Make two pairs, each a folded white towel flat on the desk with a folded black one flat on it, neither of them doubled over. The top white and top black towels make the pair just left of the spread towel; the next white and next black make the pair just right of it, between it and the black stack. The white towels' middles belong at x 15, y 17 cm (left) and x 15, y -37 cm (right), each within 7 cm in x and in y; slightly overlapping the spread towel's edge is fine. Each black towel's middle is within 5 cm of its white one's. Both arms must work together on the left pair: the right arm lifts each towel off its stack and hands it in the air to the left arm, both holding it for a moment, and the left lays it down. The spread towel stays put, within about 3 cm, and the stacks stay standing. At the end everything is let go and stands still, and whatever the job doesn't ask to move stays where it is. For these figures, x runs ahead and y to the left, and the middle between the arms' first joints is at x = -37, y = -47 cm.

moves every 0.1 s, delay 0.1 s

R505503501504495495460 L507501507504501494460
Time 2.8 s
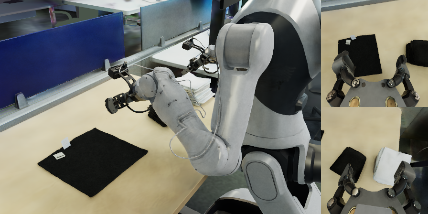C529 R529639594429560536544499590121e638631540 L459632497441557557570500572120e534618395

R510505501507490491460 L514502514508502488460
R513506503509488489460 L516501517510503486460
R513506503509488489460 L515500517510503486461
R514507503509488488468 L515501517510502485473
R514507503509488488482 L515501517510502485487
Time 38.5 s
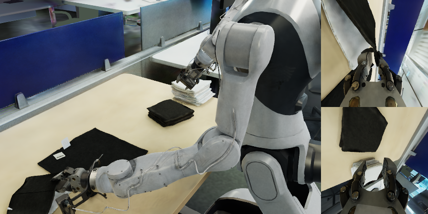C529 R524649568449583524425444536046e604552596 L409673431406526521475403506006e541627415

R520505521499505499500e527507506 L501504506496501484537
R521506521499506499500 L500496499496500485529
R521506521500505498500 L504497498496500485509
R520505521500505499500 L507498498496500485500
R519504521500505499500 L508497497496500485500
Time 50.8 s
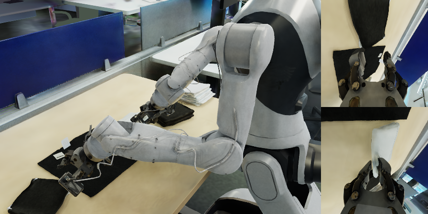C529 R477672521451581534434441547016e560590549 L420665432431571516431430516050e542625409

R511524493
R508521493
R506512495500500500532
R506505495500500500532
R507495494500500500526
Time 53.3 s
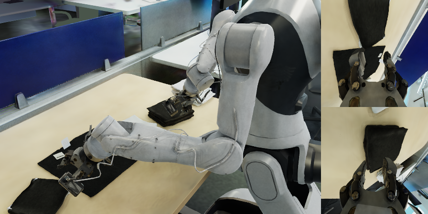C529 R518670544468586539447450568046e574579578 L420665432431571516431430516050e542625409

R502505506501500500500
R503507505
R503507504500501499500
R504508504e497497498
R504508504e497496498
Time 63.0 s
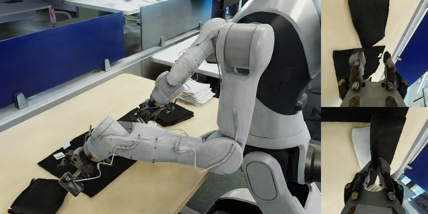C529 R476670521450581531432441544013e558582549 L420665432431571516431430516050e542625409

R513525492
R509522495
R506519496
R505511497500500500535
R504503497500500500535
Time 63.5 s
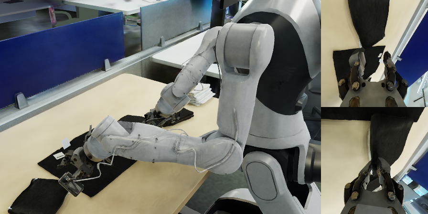C529 R481680518451581531432442544015e560590548 L420665432431571516431430516050e542625409

R506495496500500500528
R508490496501500500509e503502507
R508480495e502497511
R510475493
R510465491
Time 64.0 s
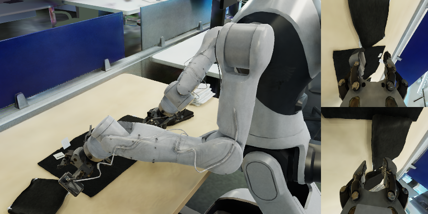C529 R485675515451581532432442544046e560589550 L420665432431571516431430516050e542625409

R510458493
R505473496
R500490499
R500499502
R500499502
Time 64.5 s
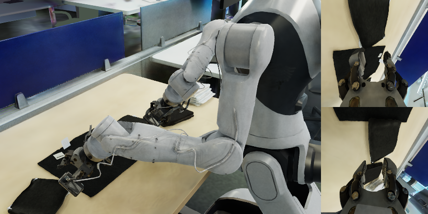C529 R489663512451581531432442544046e559584553 L420665432431571516431430516050e542625409

R500500502
R499500503
hold
hold
hold
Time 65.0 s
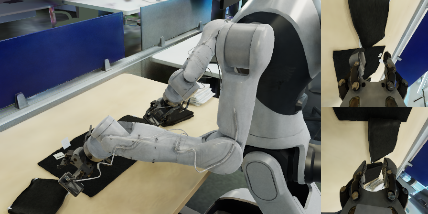C529 R489663513451581532432441544046e559584554 L420665432431571516431430516050e542625409

hold
hold
hold
hold
hold
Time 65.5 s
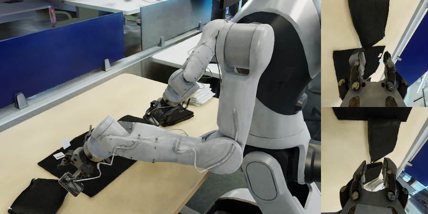C529 R489663513451581532432441544046e560584554 L420665432431571516431430516050e542625409

done
